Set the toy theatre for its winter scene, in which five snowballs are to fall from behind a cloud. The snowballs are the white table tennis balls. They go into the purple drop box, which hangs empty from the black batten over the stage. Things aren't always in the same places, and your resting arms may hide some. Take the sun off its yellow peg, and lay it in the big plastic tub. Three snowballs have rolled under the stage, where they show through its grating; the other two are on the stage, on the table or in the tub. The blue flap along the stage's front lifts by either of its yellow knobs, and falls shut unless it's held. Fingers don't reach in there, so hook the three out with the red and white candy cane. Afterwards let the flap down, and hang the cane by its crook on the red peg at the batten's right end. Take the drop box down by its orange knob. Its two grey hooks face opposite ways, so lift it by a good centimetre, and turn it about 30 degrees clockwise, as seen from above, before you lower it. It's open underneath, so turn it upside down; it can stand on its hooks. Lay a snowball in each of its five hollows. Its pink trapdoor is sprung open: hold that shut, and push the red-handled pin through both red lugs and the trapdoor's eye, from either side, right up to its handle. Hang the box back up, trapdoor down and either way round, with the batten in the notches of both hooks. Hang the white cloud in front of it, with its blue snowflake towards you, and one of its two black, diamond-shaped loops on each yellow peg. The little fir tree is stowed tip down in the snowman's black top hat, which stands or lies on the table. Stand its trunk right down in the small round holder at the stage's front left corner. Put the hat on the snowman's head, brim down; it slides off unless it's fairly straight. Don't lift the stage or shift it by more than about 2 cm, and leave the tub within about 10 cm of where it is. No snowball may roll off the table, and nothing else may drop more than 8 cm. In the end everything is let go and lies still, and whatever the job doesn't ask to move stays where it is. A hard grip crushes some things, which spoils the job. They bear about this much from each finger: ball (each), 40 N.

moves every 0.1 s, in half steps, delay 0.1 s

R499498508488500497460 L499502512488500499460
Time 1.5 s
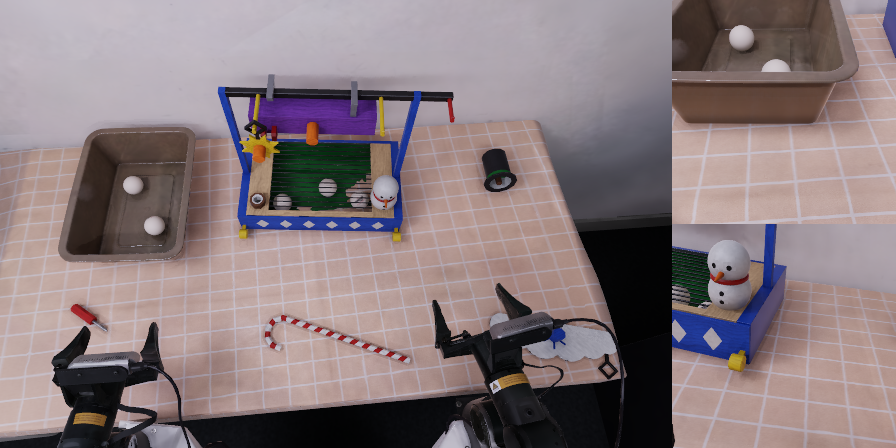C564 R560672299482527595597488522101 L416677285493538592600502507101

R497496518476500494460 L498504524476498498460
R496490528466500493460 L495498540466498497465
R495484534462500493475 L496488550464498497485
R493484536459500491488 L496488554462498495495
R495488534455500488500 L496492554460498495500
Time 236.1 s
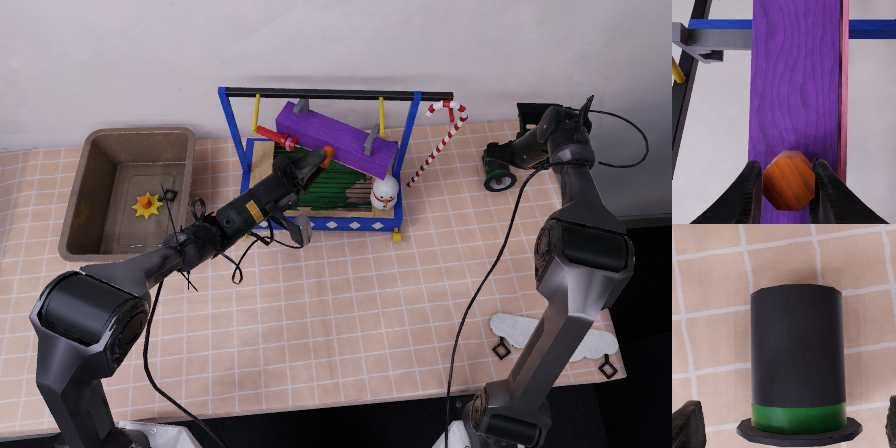C564 R596691376501595533600499501074 L498655356576495565504600504020

L493470540
L493474534
L494486524
L493498513
L493500511
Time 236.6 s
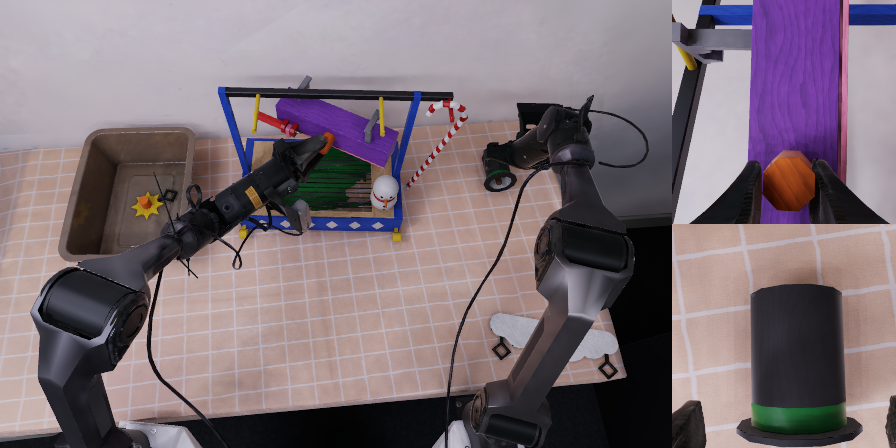C564 R596691376501595533600499501074 L498652360577494563504600504020

L493500511
L493500511
L495500510
L495498508
L498498504
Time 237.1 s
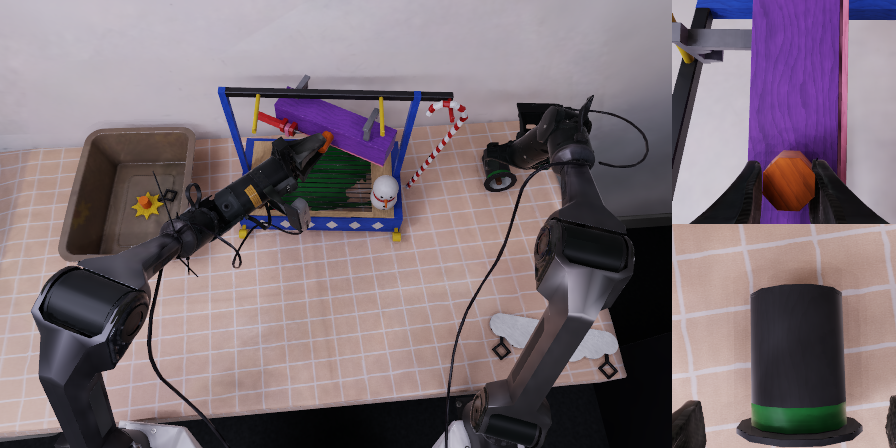C564 R596691376501595533600499501074 L497652361577494564504600503020

hold
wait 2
L498482502
L496464502504500498490
L496452500
L498442496
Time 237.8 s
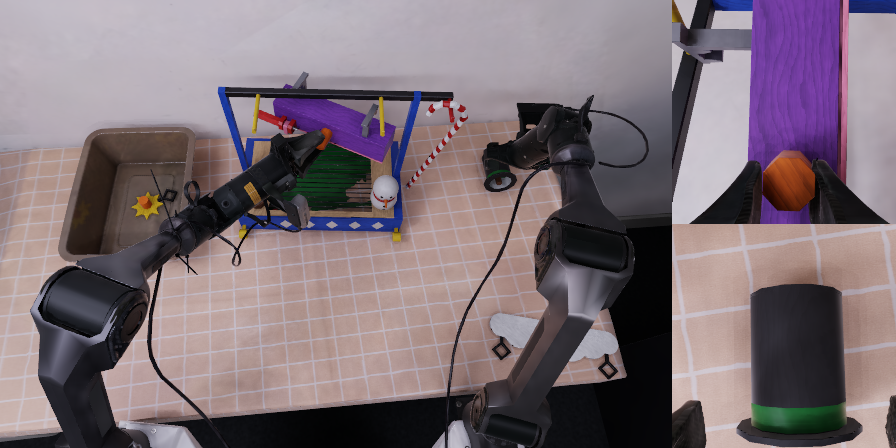C564 R596691376501595533600499501074 L497651363576494565505600503020

L500446496
L500456494
L498474496
L498484496
L502488494500492502490
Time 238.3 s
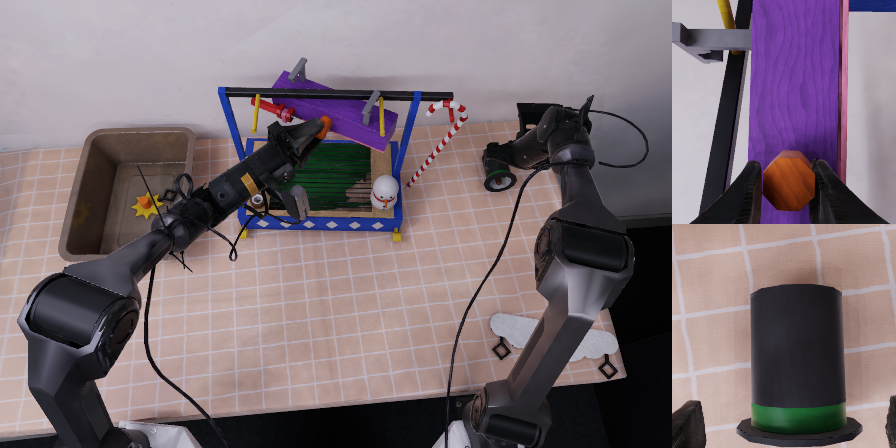C564 R596691376501595533600499501074 L497644363576493564506600504020

L509488493502482500490
L511490493502470500490
L517494487500464500490
L515498489500460500490
L511498489500458500490
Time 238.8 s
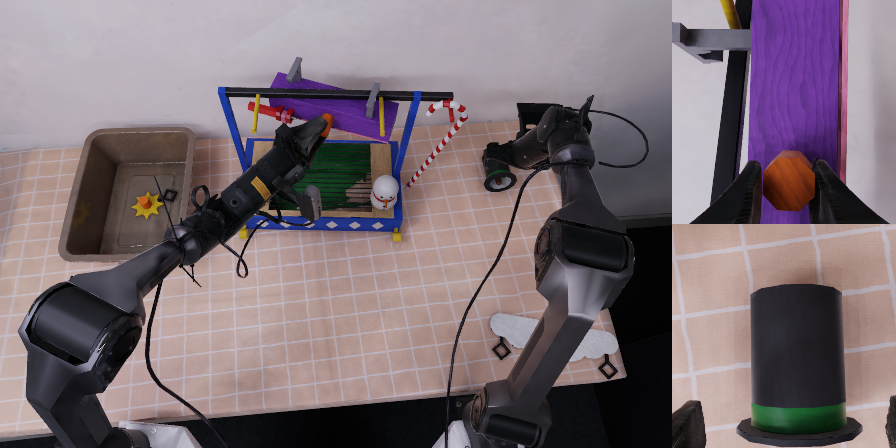C564 R596691376501595533600499501074 L498643363565493576504600505020

L509498491500456500490
L509498489500456500490
L505496490500472500490
L500492494502486502490
L500490496504496500490
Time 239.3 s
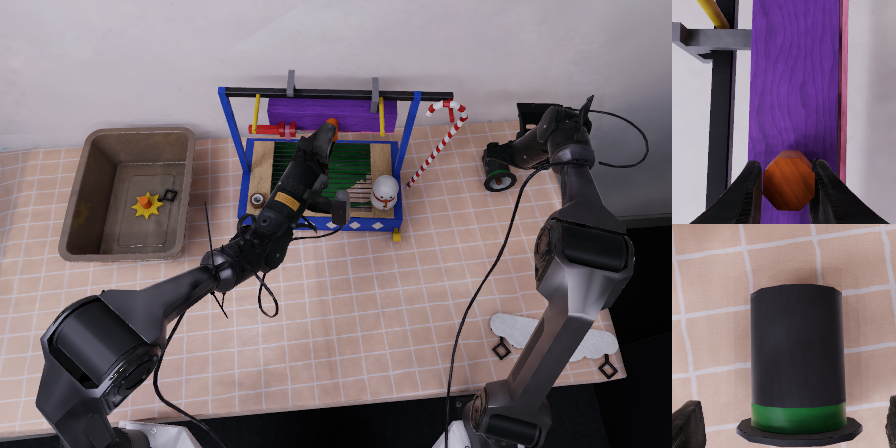C564 R596691376501595533600499501074 L501644361542495590503600504020

L502488496
L502488496
L502486496
L502488498
L500488498
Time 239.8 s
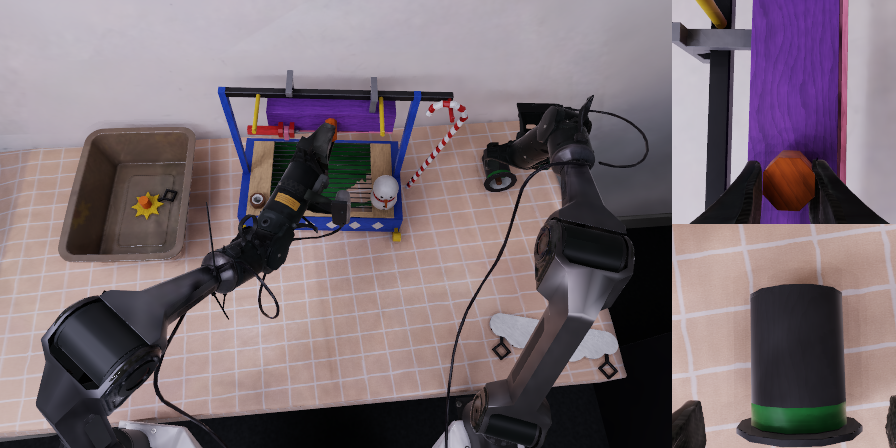C564 R596691376501595533600499501074 L500644361541495591502600505020

L500492498
L502494498
L500496498
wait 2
L504496498
L508496497
L508502497
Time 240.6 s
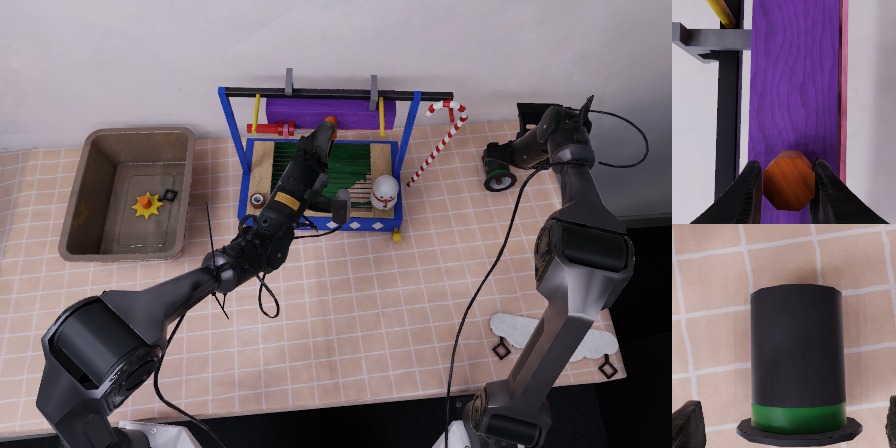C564 R596691376501595533600499501074 L500643361541493591503600506020

L504510498
L502516500
L500524502
L502532500
L502536500
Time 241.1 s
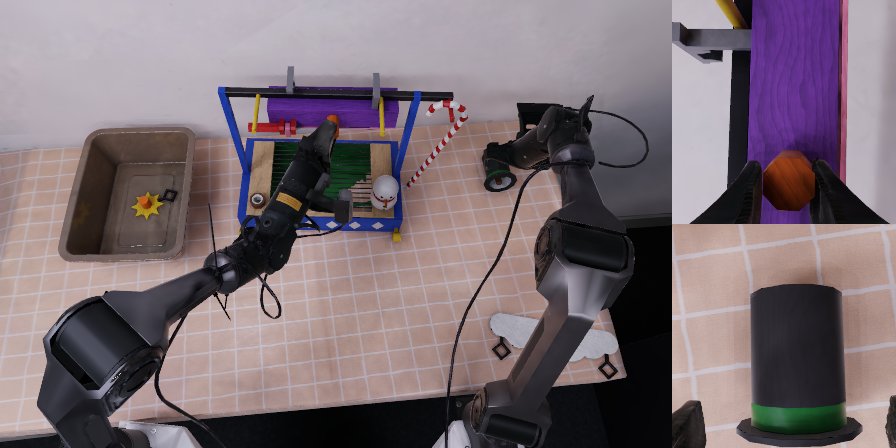C564 R596691376501595533600499501074 L501641361541491591504600508020

L502534500
L502530500
L502528498
L502526498
L502526498
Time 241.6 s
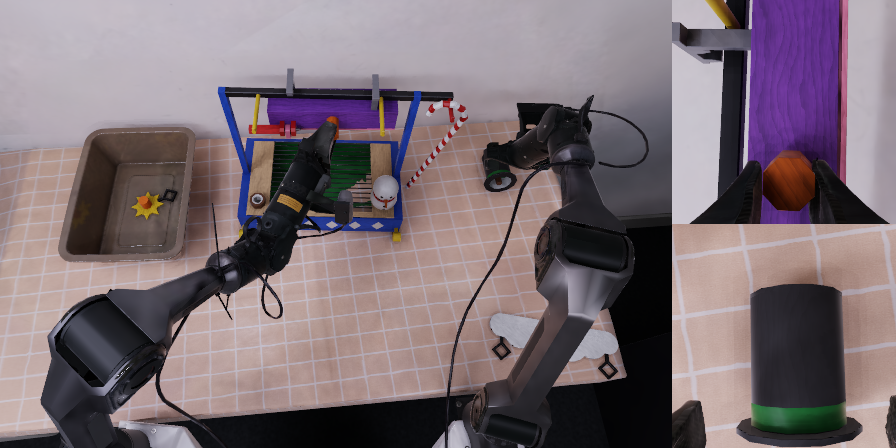C564 R596691376501595533600499501074 L501643361541491591504600508020

L502522500
L502514500
L502506500
hold
hold
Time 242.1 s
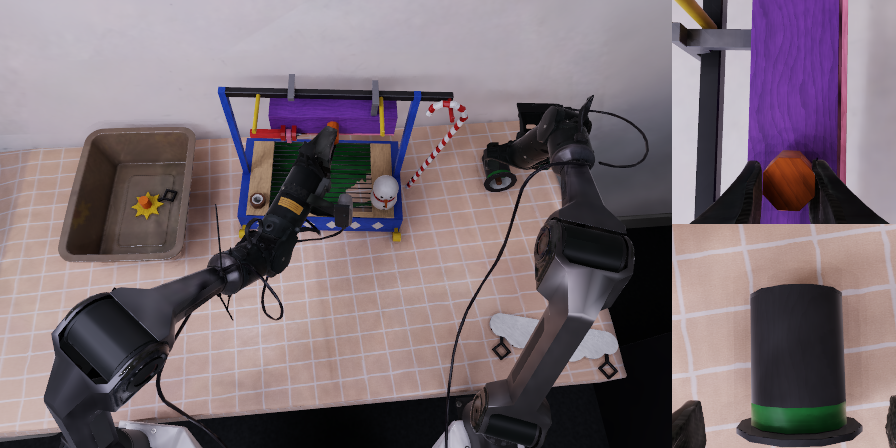C564 R596691376501595533600499501074 L501646361541493591503600506020

hold
R501522510
R503538516502498500500
R502542520
R502538522
R502530522
R500524520506498498500
